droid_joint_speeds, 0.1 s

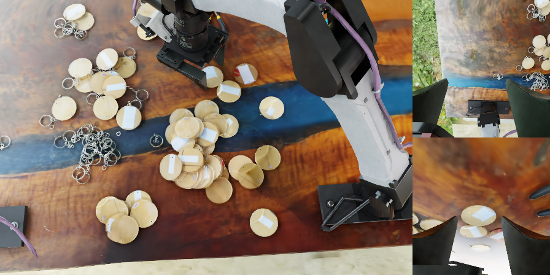R joints 46 135 111 -67 0 -9, 291 -86 14, -1 -2 -100, 82 -57 0, 65. L joints 12 85 111 -86 5 9, 278 426 313, 51 2 -86, 1 -100 -2, 87. Camera -104 -51 715, 34 -3 -94, -7 -100 0

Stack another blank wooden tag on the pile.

[0.00, 0.01, -0.03, 0.04, 0.00, 0.00, 0.24, 0.00, 0.00, 0.00, 0.00, 0.00, 0.00, 0.00]
